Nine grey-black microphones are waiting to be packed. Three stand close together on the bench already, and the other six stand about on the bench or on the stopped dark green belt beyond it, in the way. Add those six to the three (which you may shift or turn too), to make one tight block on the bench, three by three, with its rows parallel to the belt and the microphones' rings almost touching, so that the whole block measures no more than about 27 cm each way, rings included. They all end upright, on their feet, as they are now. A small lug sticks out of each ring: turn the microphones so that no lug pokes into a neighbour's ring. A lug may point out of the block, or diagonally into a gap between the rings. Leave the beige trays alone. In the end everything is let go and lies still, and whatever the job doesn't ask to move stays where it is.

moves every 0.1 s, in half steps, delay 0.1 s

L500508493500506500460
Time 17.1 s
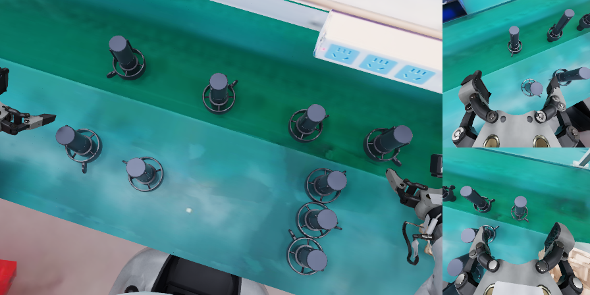C577 R600677284503560580600498497121e555672170 L405675323559555559570502428121e384659210

L501514483500510500460
L498522475501520497472e460470486
L499524472501530497491e422438486
L495532470498534501500
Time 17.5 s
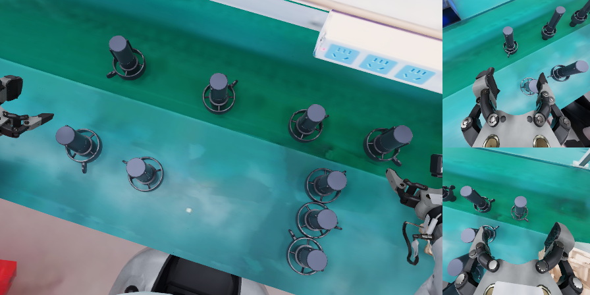C577 R600677284503560580600498497121e555672170 L406678319568552551558503419081e375651210

L495532470498536501500
L495536467495538503500e384330545
L496538464495538503500e416342569
L496538462494540502500e446370583
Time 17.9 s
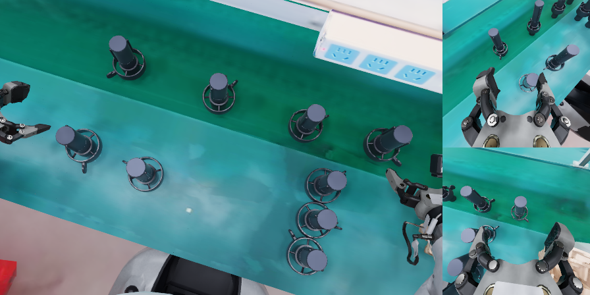C577 R600677284503560580600498497121e555672170 L407680316579550535537505407081e357627216

L495538463494540502500e473404587
L494534468495534503500
L494528473497528502500
L496518483499520498500
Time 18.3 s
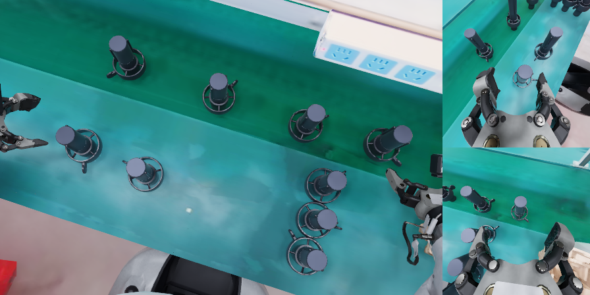C577 R600677284503560580600498497121e555672170 L407686309586550512512503401081e352610230

L498512489500514500500e504454554
L498510489498512501500e506452549
L498516482497512502500
L496516486498508501500
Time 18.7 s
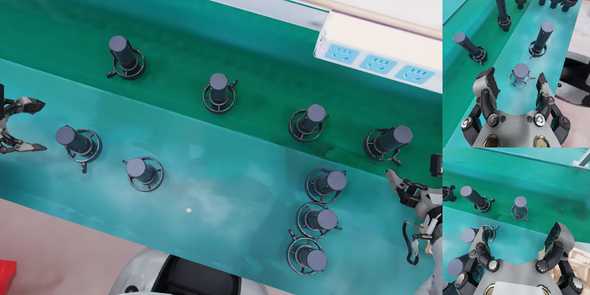C577 R600677284503560580600498497121e555672170 L407688307587550504503503400081e353603239

L497510488498508501500
L496510491498510501500
L498506494500506500500e511478531
L495508492
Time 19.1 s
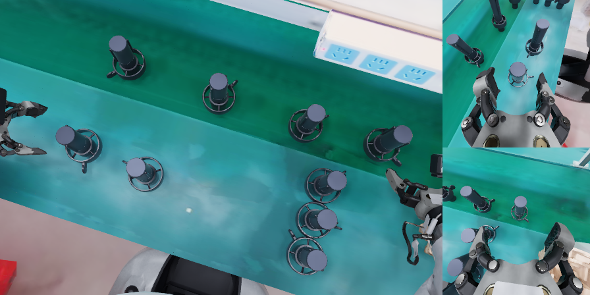C577 R600677284503560580600498497121e555672170 L407689305587549500498504400081e354600245

L498504497
hold
hold
hold
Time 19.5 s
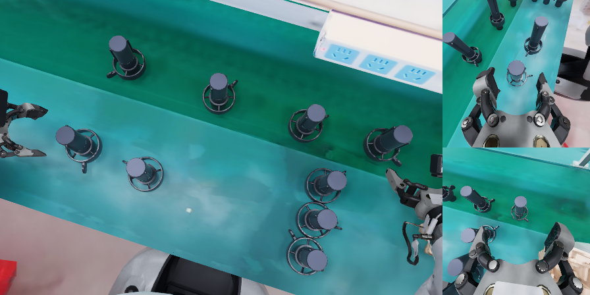C577 R600677284503560580600498497121e555672170 L406690305587550499498503400081e355599247

hold
L508518502
L518536502
L524562489495502503500
L527572487495502503500
L518548488495504503500
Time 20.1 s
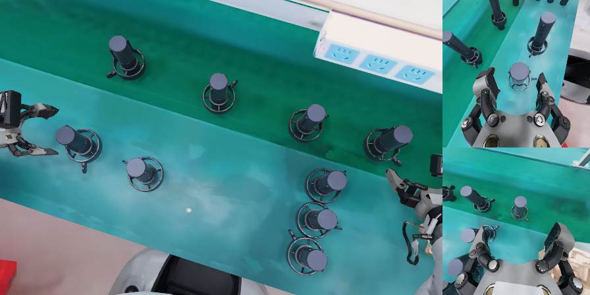C577 R600677284503560580600498497121e555672170 L412699306587549501499505400081e362597259

L515536490
L519536500
L517530496e532510539
L509520496e528504532
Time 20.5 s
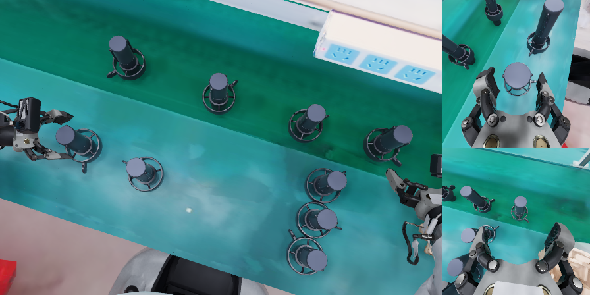C577 R600677284503560580600498497121e555672170 L415705306587549500498504400081e367599266

L501512494498500501460
L498504497498500501460
L498502497498500501460
L499502498500500500476
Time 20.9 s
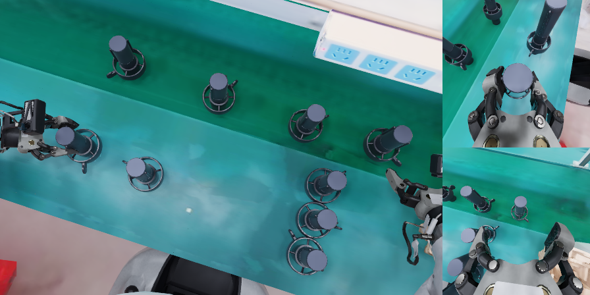C577 R600677284503560580600498497121e555672170 L416706305587549500498503400049e370600270

L499502498500500500477
L499502498500500500477
R493502504500500500460 L501490494
R488504510500498500460 L502480489
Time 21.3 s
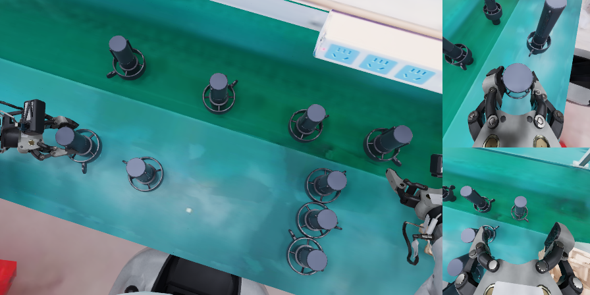C577 R600677284504560580600498497109e555672171 L415706305587550499498503400049e369599268

R472508523496490501472 L513468472500502500490
R463510531493482500491 L525462462
R457510537490474499500 L533462452502504496490e467470453
R456512538487468499500 L537464450501504494490e470478455
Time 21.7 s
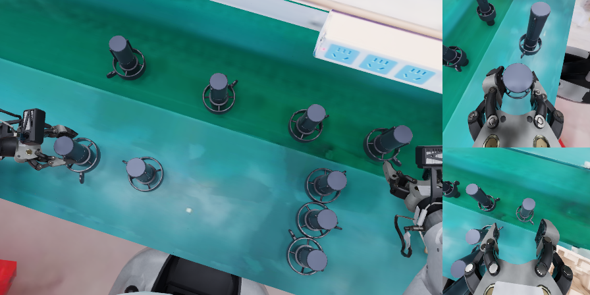C577 R592680289494564577600499509081e559671175 L418701296586551497495502400049e364593261

R457510537486466497500 L538470449502506496490
R463510534486468497500e567472533 L541472449502506496490
R467508534488468496500e571466532 L541474449501508497490
R473512527486466493500 L542478447501508497490
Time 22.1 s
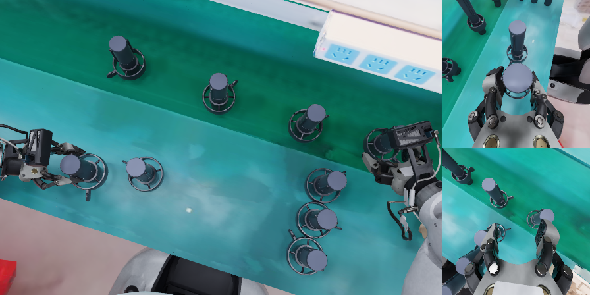C577 R582683297477571566594500533081e569667183 L425697285586550493491502400049e361588257

R471510529486466493500 L544480447501508497490
R470506531488468493500e554460550 L546482446499510498490
R470506534488468493500e556454549 L548484449499510498490
R474510529486468490500 L552484452501510497490
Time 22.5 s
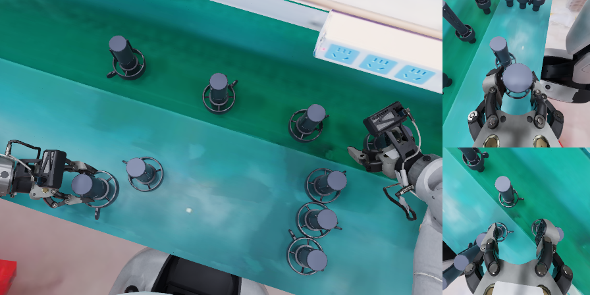C577 R574685303465578552583501555081e578660193 L434695274585550488484502401049e363584259

R470508531488468489500 L555486452501510497490
R464506536489468490500e521458565 L556486454501510497490
R464504533493474493500e523458554 L562486460501510497490e488514489
R479504526495480492500 L563488461499512498490e484524482
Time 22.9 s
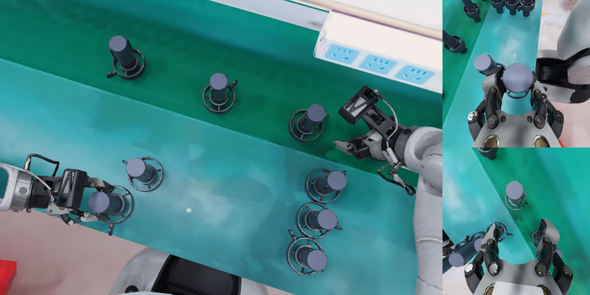C577 R567688308460583538571501571081e582654203 L442693265584551483478502402049e363584259

R486504519495486496500 L567486468501510494490
R483502518496490498500 L570488471501510494490
R485502514498492497500e518470517 L570492469499510496490
R484502513499492498500e523466514 L573490476502510496490
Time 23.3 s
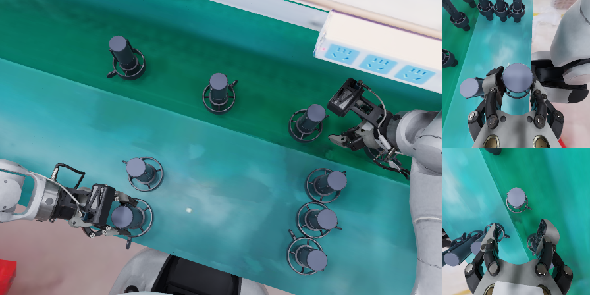C577 R561689313458585532563502578081e583649210 L457693258583551475470503405049e362591258

R497506507497494495500 L570494476501510497490
R497504509498496497500 L571498470496514498490
R488502510499494498500 L570502471497514499490
R486504512499494498500e513472516 L570502476499512498490
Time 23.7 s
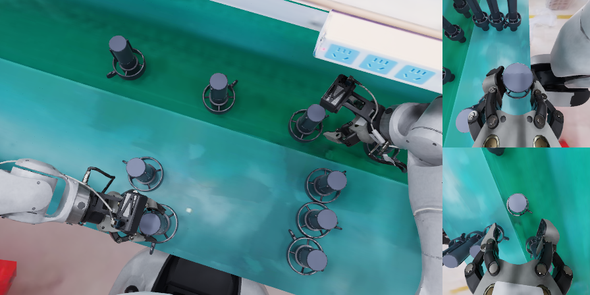C577 R560690314459587529560501580081e585645213 L470693254581551470463503407049e371594269

R491502508e522468507 L570502478499512498490
R509500499 L569504481499512498490
R509500499 L571506485501510497490e589508556
L572506486501510497490e596504552
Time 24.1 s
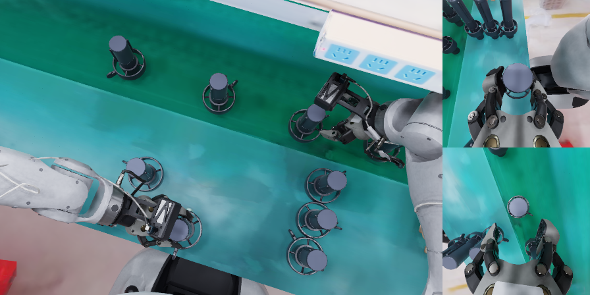C577 R559690315459587528558501581081e587641214 L484694251579550465458503409049e385596281

Re514480500 L571506485499512498490
Re517476501 L571506487501510497490
R509500499 L571508487501508497490
L571508487499506498490e595504524
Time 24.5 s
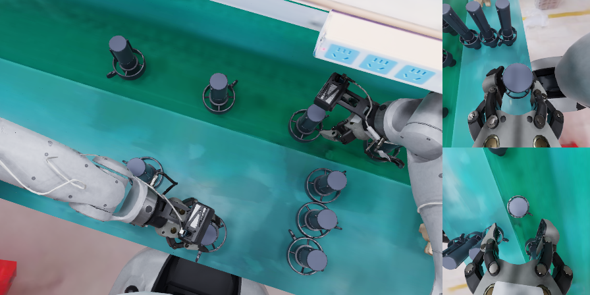C577 R559690315460587528558501581081e589640214 L496697248576550459452502412049e401598288

L573508488501506497490e604498520
L569510488502508499490
Re512482500 L570510490
Re513482498 L569508486
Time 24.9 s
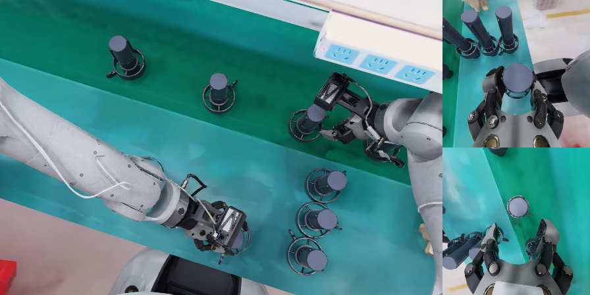C577 R558690315459587528558502581081e589639214 L511700246575551457449502414049e419600291

R506500498 L546504489e567494500
L538502492e569486496
L534508494
L537504495
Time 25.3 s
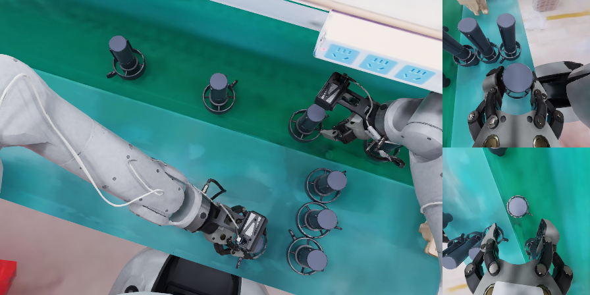C577 R559690315460587528558501581081e590638214 L519702244575550456449502414049e430601291

L533502493e549494492
L528500491e553486489
Re510484501 L520502494
Re510484501 L517502501
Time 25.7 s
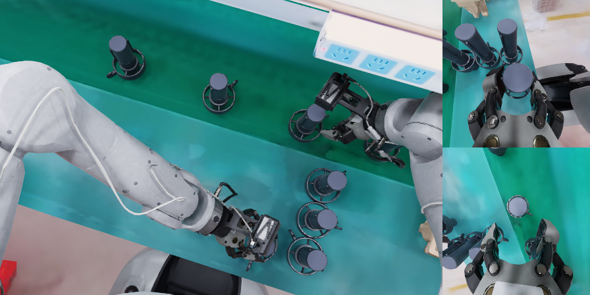C577 R558690315459587528559502581081e590637214 L525703242575550456448502414049e439600289

R506500498 L516500499e534488490
L517498496e540484488
L513500498
L514500500
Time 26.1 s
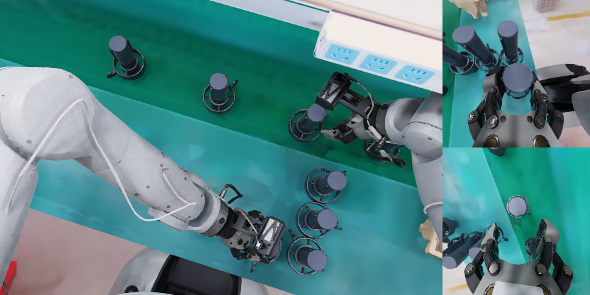C577 R559690315460587528559501581081e591635214 L527704242575550456448502414049e445599288

L512498500e527488490
L508496497e525488491
Re506490501 L504496502
Re506490501 L505496504
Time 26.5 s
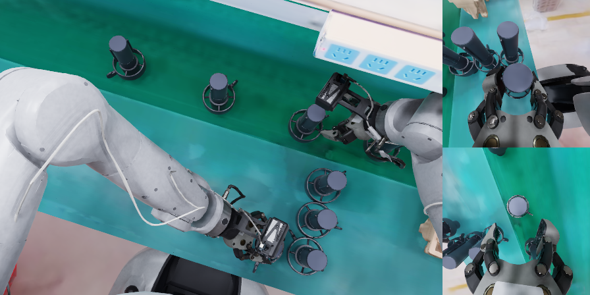C577 R559690315459587528559501581081e592635214 L528704241575550456448502414049e448598287

L504494502
L504494502
L504496502
hold
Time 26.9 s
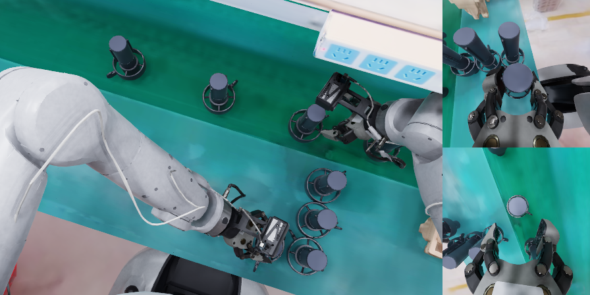C577 R559690315460587528559501581081e592634214 L528704242575550456448502414049e448598287

hold
hold
hold
R491518508 L506502498
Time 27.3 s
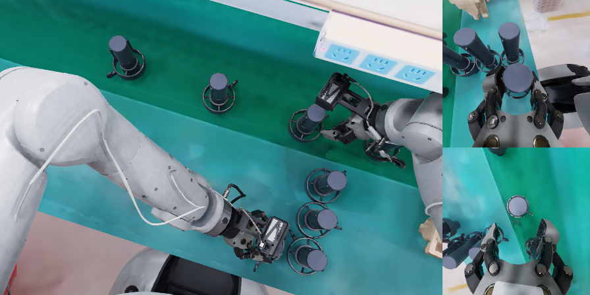C577 R559690315460587528559501581081e591634215 L528704242575550456448502414049e449598286

R482536516 L509504496
R470556520 L510508493e528498489
R464566521 L507510493e533496485
R472548511 L502510496
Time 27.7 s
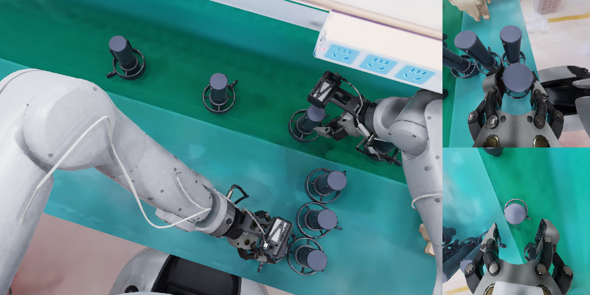C577 R556699319460587529559500581081e588637218 L531704241575549456449502414049e451598285

R477538508 L501510502
R482538512 L500512500
R480534506 L499512498e518500491
R484522501 L496510498e521498489
